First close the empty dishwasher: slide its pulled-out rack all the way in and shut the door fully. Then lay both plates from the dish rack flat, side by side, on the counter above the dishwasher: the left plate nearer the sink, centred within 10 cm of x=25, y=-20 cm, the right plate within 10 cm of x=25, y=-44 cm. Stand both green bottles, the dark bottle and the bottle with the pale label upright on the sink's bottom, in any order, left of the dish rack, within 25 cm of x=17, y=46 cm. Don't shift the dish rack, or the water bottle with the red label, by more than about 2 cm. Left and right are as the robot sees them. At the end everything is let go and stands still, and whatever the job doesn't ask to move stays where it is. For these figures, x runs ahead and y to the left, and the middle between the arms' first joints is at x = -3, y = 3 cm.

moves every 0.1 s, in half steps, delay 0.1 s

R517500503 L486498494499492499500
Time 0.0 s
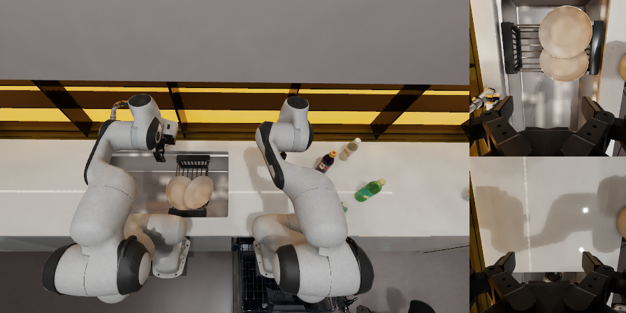C561 R551717376498600500500500400085e552640256 L426717376499600501500501400085e426639256

R534500506500502500500 L473496490497486494500
R568500512500504500500 L448490481495474489500
R587500518500506500500 L435486473493466487500
R614500523499508499500 L417484466490458484500
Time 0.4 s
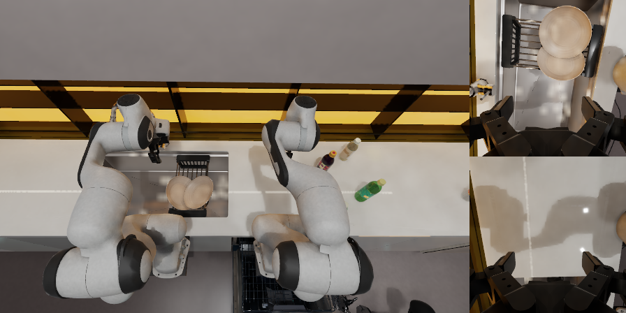C561 R560717377498600500498500400085e552639258 L419716373504600498515498401085e427639255

R630500528499508499500 L412484460489452483500
R637500529499508499500 L406486457489450480500
R637500529500508500500 L407486459488450481500
R635500522501510499500 L410488459488448481500
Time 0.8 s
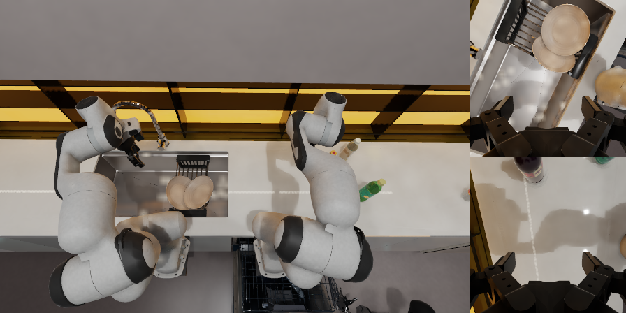C561 R586717382499600500491500400085e553635268 L400713364518598495548487413085e430639256

R638500519500510497500 L409488457488448481500
R638502508499508499500 L410490453489450480500
R639500502499510499500 L410490450489450480500
R637500487500510500500 L412492449489448480500
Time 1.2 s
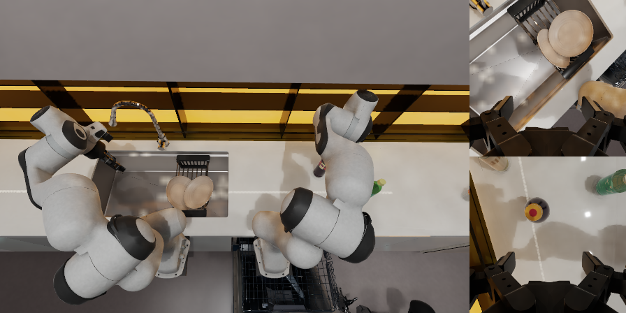C561 R615717384500600500483500401085e557632281 L381711354533594497574472439085e430637261

R633500477500510500500 L412492449489450480500
R627502461500512500500 L413494448489450480500
R627502453500514500500 L415494446488450481500
R619500436500518500500 L415496443488450481500
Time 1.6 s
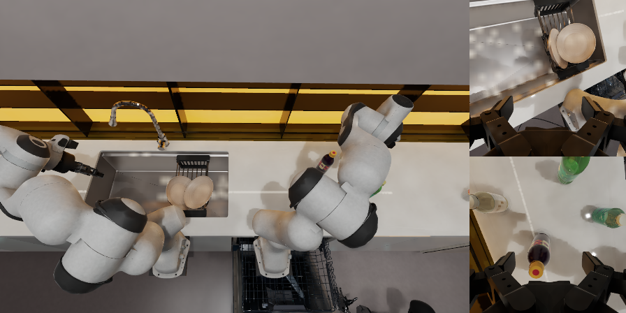C561 R642717378500600500474500403085e562631291 L362710343546589505586457474085e427634269

R614500426500520500500 L415496441489448480500
R600502414500520500493 L413498442490450481500
R594502407501520501493 L415498443490450481500
R585502398501520501493 L427496453492456483500
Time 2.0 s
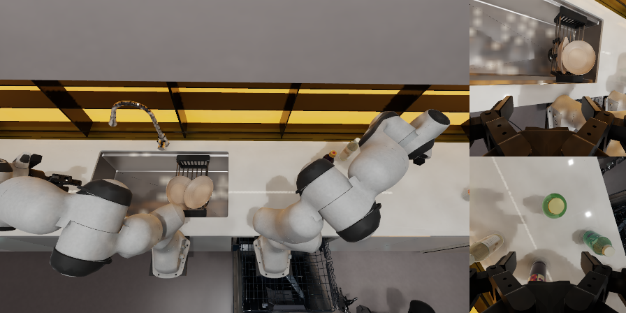C561 R665718361501600500460500408080e566632296 L344710330553583518583445512085e419632279

R580502392500520500500 L437496458493464484500
R570504388499518501500 L457496472493476490500
R566502387500518500500 L468498481496482493500
R567502382500518500495 L486498494499492496500
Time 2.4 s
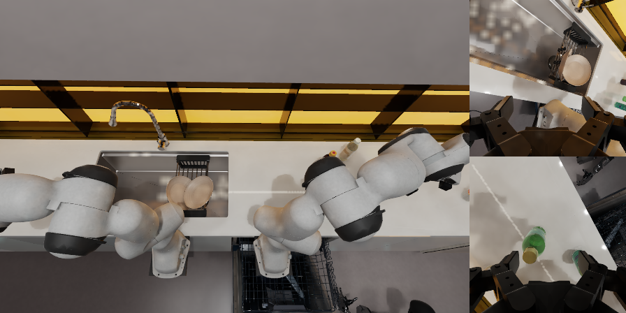C561 R681718337500600500446500416076e570633297 L333710322555579526572439534085e411632288

R566502381500516500495 L496498499
R561506382501518501495
R557506381501518501500
R547510376500518500495
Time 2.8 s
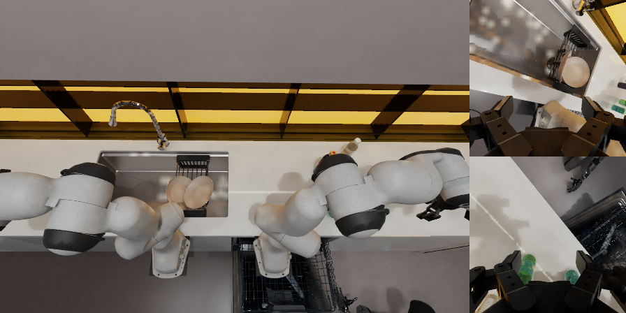C561 R694719311500600500435500424069e576635300 L331709321555579527570438535085e410633289

R542512373500520500500
R526522372500522500495
R519524370500522500500
R499532373501520501493
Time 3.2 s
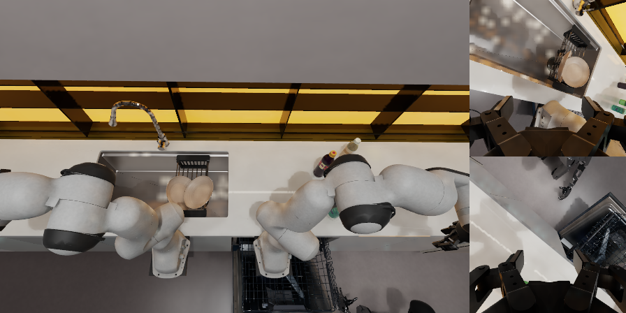C561 R701722284500600500424500435063e584638302 L331709321556578527570438535085e410633289

R491536373504520501494
R471544378507518502488
R460546383508516503491
R441552393510516504487
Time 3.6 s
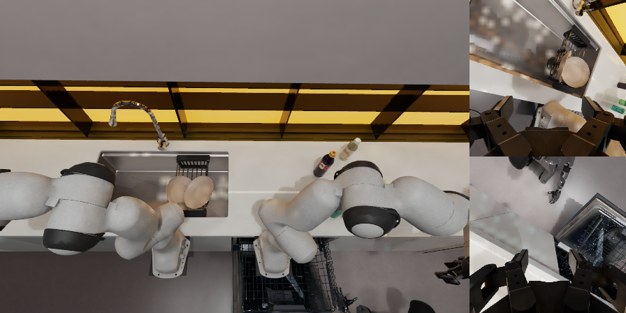C561 R697730258499600503415500447051e589640299 L331709321556578527570438535085e410633289

R434554397508514503492
R422556408508514503488
R418556415507514502493
R411556422508512500489
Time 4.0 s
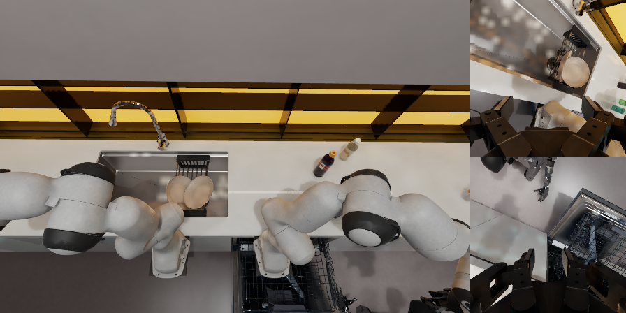C561 R681741236496599510409500458035e589640293 L331709321556578527570438535085e410633289

R407558423508512500493
R404560426508512503489
R405558425507512502494
R407558426507512502490
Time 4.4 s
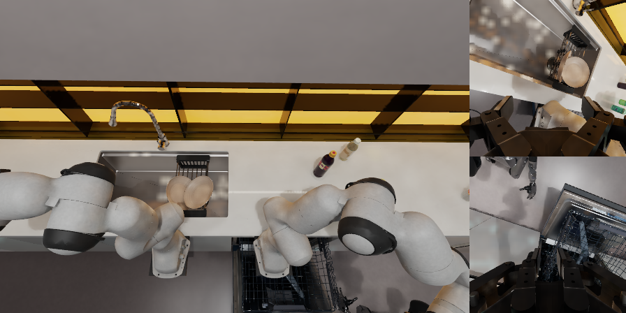C561 R661753220495599516406501466021e588640288 L331709321556578527570438535085e410633289

R404560423507512502493
R407558423506512503487
R412558426506512503493
R426550438507510502490
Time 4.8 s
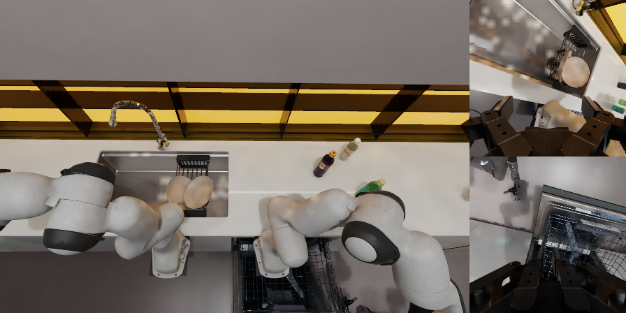C561 R640765205495598521403500476009e593643282 L331709321556578527570438535085e410633289

R437542447506508500500
R461526463503506500500
R475518477501504501500
R492510491
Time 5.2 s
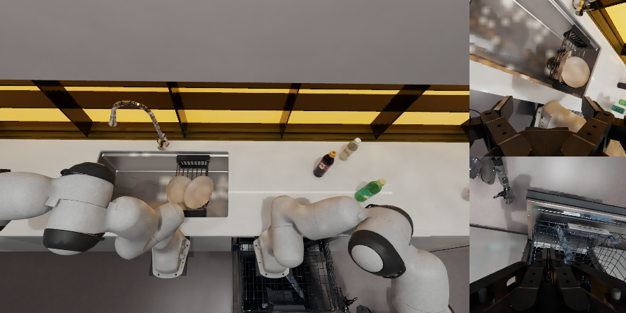C561 R628772195495597525402500482002e598647275 L331709321556578527570438535085e410633289

R499504496
hold
hold
hold
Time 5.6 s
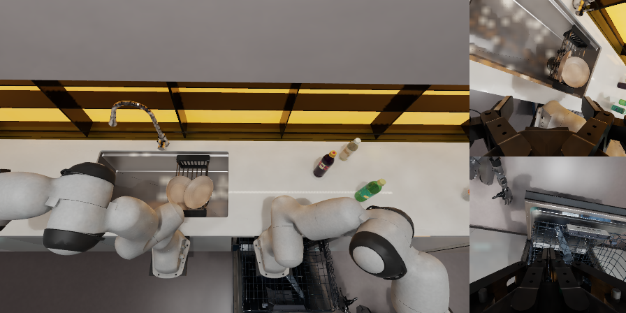C561 R627773194495597525402500482002e599648274 L331709321556578527570438535085e410633289

hold
R494516503503500500498
R487532504506500500498
R472564505510500502498
R465580506510500502498
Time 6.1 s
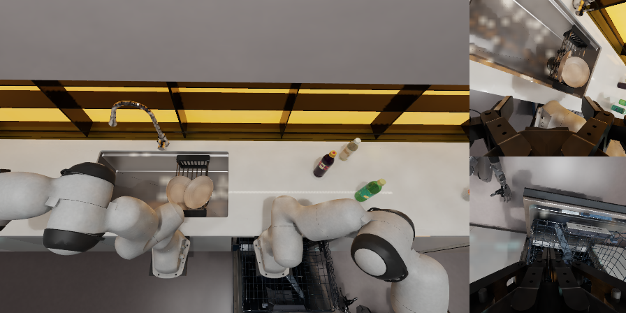C561 R625777195495596528402500482002e601651272 L331709321556578527570438535085e410633289

R455604511514498503498
R453614512516498502498
R450622512518500502498
R452620508516500502498
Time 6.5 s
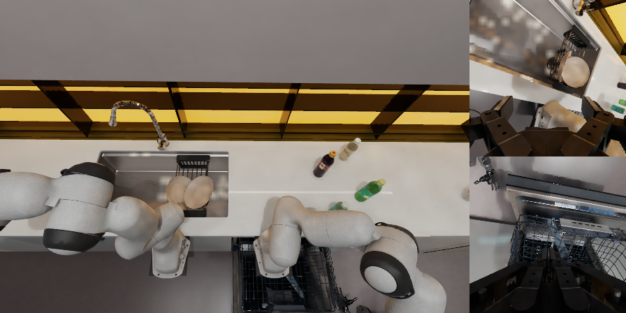C561 R615799198492592538402499482002e608662263 L331709321556578527570438535085e410633289

R452618508516500502498
R452620510517500503498
R452622510516500502498
R456618509516500502498
